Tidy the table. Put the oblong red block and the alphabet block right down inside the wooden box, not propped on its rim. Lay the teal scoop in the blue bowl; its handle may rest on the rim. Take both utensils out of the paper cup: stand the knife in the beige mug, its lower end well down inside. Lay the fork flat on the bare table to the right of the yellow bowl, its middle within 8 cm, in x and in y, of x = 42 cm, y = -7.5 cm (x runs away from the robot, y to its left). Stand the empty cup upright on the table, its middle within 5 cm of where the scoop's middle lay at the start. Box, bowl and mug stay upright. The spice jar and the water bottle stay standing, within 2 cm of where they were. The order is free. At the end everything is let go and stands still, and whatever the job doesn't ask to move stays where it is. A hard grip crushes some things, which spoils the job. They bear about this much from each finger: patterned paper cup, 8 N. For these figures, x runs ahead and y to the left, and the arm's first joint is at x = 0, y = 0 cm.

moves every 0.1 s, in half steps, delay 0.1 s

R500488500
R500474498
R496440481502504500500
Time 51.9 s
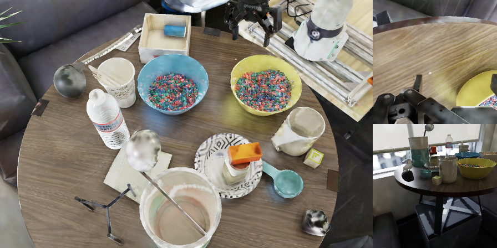C561 R546663397505591460580472447089e640569483

R494408467504510498500
R488396424511520495500
R482396387517530494500
R478414353521538492500
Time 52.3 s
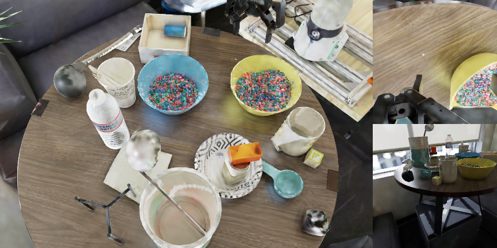C561 R544650389501593462575474440089e639567480

R470434332525542489500
R461448321526544487475
R453456318528546485475
R449458319528546485479
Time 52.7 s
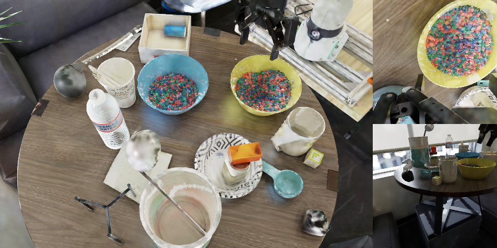C561 R542640364497596472560479423075e631563465

R447458319530546487489
R445458317530546487500
R446456315529548489500
R447462321527546489500
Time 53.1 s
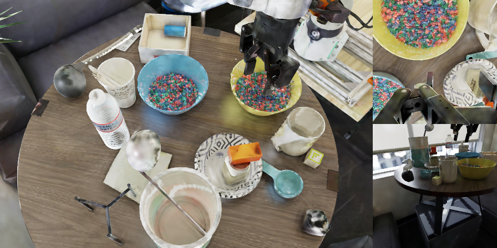C561 R538633339497599485540487409064e615562444

R448466329525544491500
R451476354521536492500
R455482374519532494500
R464488408515524496500
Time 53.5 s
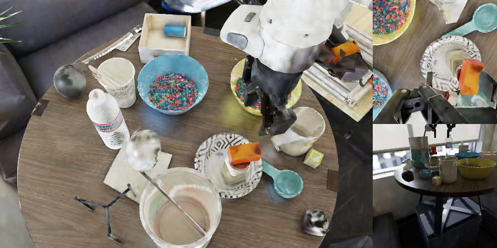C561 R533629318499600495522496403064e600570423

R471490432511518495500
R480492458508512497500
R486492476506508499500
R491492489504506500500
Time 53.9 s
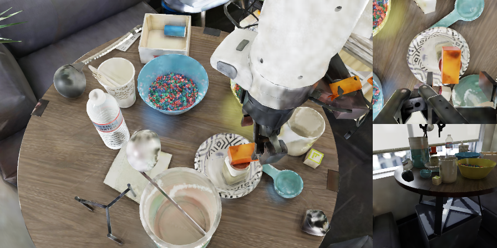C561 R530629310500600499516499401064e593578412

R494494495
R498496500
hold
hold
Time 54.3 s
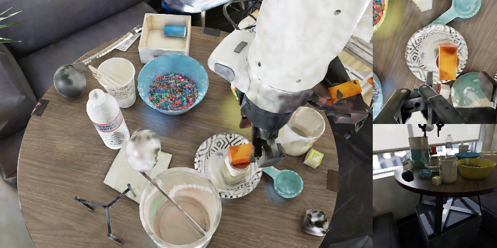C561 R530628309500600499514499401064e592579410

hold
hold
hold
hold
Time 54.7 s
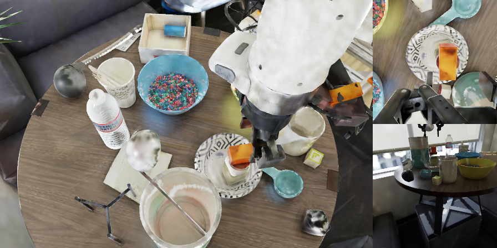C561 R530628309500600500514500401064e592580409

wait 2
R502510504
R501520506
R503542508500498500500
R503560508
R503568508498496500500
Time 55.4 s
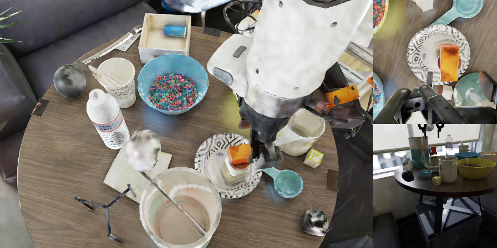C561 R529632309500600501514501401064e592580409

R505568511
R507554513
R509540513
R508520515
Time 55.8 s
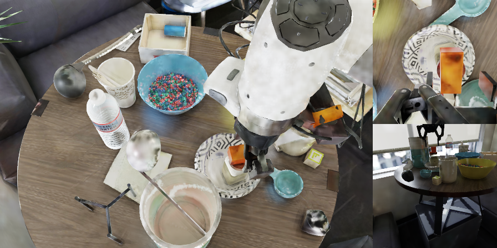C561 R529641309501600502514502401064e592580409

R508508515
R508500515
R509498513
R509498513496496502460
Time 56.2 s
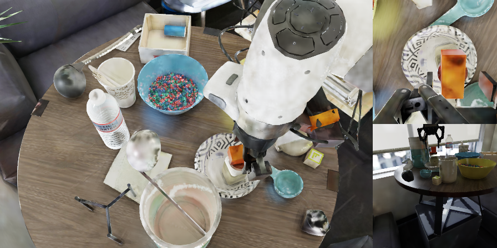C561 R529642309500600502514502401064e592579410

R507498513496496500460
R508504515498496500460
R510512515500496498460
R511520513502498496460
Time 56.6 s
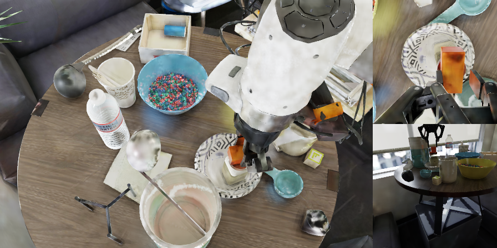C561 R529640310498600499515500401031e593578411

R509520507502500496468
R506508505502500496472
R506494503502500496472
R498472516502502496472
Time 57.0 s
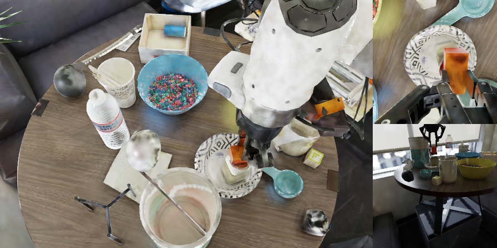C561 R529640310498600499515499401028e594576413

R493450529
R476440572502506496490
R460432606502508498490
R449450639500510498490
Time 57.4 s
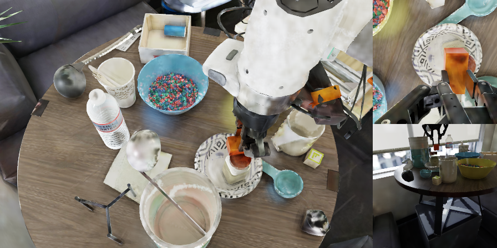C561 R526635318499600500513500401028e595574417

R446470659500510498490
R450494668500512498490
R452510666500512498490
R452522660500512500490
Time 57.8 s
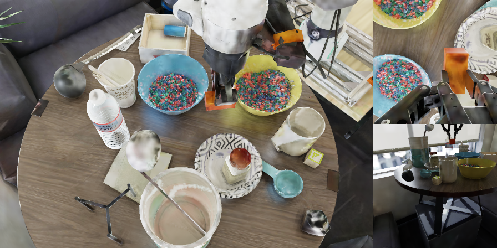C561 R515633343501600501507501400028e598568428

R453528654498510502490
R452530650498510502490
R450530647498510502490
R448528645498510504490
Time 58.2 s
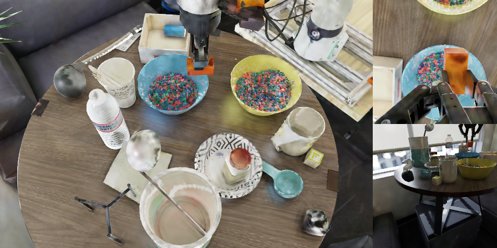C561 R507639369502600502501502400028e602564439

R444528643498510504490
R446524631498510504490
R447522619498508504490
R454514594498506504490
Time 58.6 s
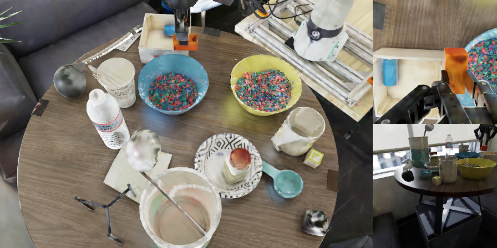C561 R499646393502600501494501400028e604563445

R458508574499504506490
R467500545499504506490
R473492525
R479484506
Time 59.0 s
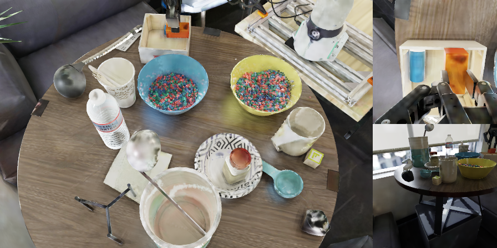C561 R496651404502600500491500400028e605562447

R480480496
R481476492
R481476490
R481476490
R481476490
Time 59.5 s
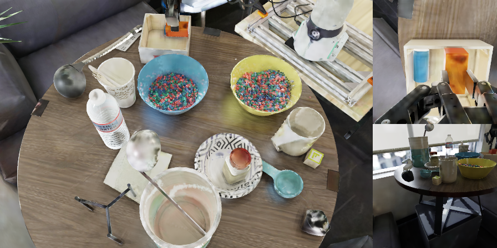C561 R495651405502600500491500400028e605562448

R483478492
R485482492
R489488495
R494496497
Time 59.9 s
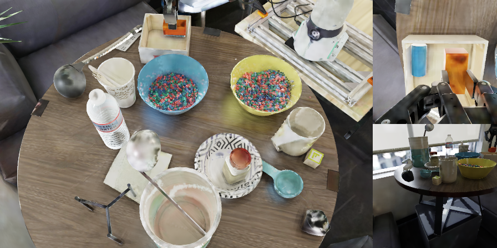C561 R494648404499600499491499400028e605562448

hold
R498506504
R498506504
R500504502
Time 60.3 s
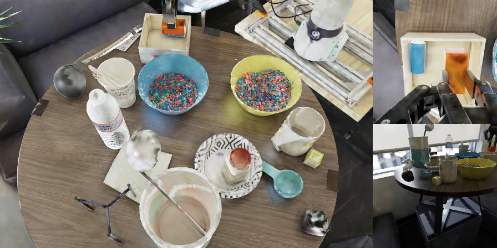C561 R493648404499600499492499400028e605562447

hold
hold
hold
hold
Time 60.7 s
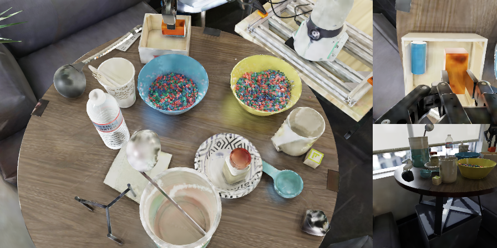C561 R493648404500600500492500400028e604563447

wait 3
R500510500
R498520502
R496546502
R496570502500504500490
R494584501
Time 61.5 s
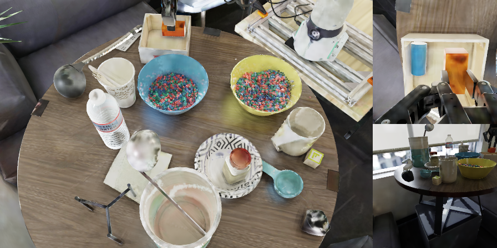C561 R493652404501600501492501400028e603563446

R496590502
R498580502
R500568500
R502550500496502504490
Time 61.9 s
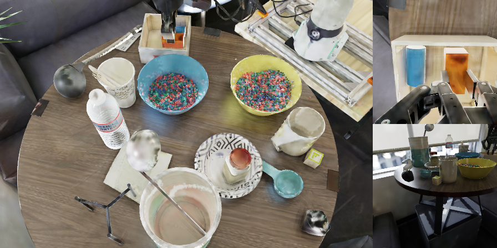C561 R492663404502600503491503400028e600564444

R502538500494502503490
R502524498494502503490
R502518498494502503490
R504518498494502503490
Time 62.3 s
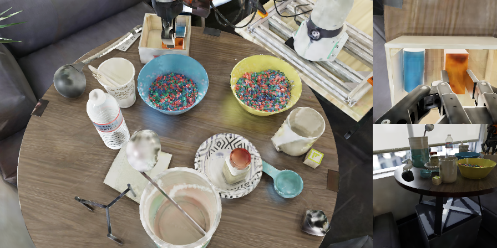C561 R492666404502600503491503400028e599564443

R504518498494502503490
R504518498494502503490
R506518501494502503490
R508518501496500502514
R506516501498500500510
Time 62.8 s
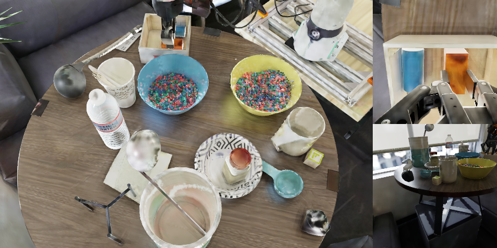C561 R492666404500600501491501400028e599564444

R506504501498500500510
R504486498
R500446498
R498412496
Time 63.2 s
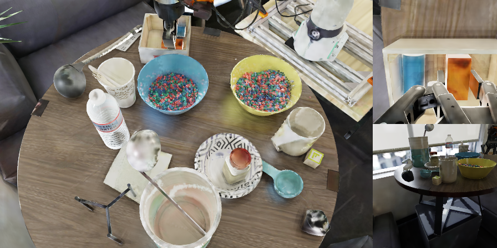C561 R493668404500600501491501400037e600564444

R512382481498490502500
R528362467498480500500
R553356435498462500500
R572356413498448502500
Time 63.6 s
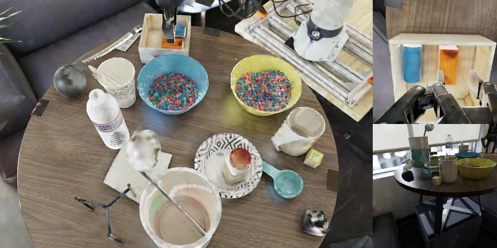C561 R494653400499600499497499400037e604563446

R588376391500436504500
R597398382500430504500
R604424377500428504500
R604442375502428504500
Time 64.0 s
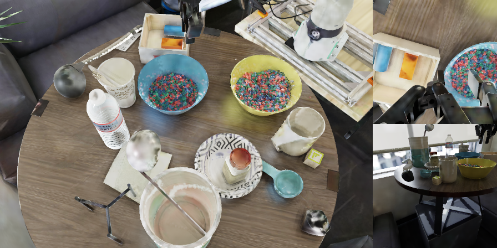C561 R507639380497600496529497404037e610561447

R606458373502430504500
R607466371502430504500
R605474371500430504500
R603476368500430504500
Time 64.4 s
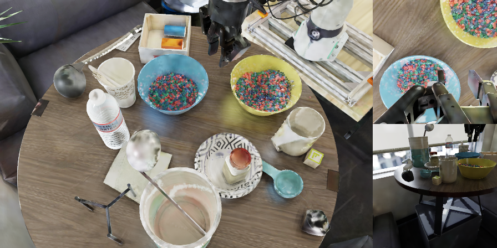C561 R524636359496600495561499420037e613561446

R597482366498432504500
R594488359498432504500
R590502353496430504500
R587510348496430504500
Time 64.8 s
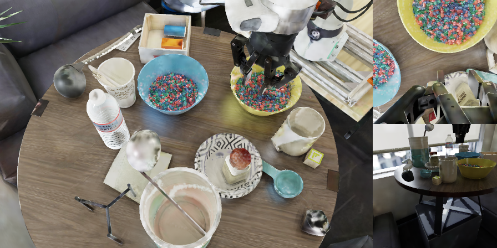C561 R541636340496600493584500446037e613562442

R582522354496430504500
R580528358498432504500
R571536369498436504500
R564542378496440504500
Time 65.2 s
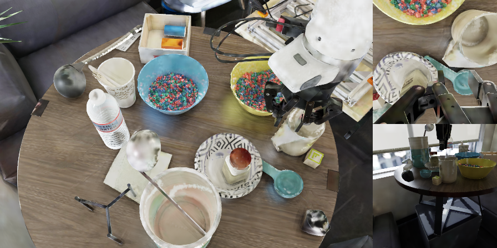C561 R555642320497600491597501477037e611563434

R547542399496448504500
R537538416498456504500
R521524438498466504500
R511512453498474504500
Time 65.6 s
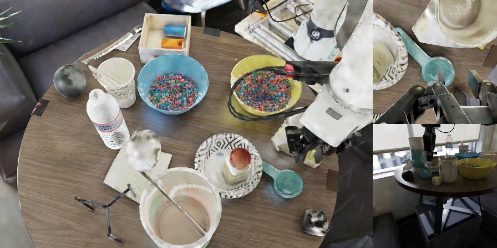C561 R564651308498599489600501499037e609566426

R501498468498484504500
R496488479500490502500
R494482483500492502500
R494480485500494502500
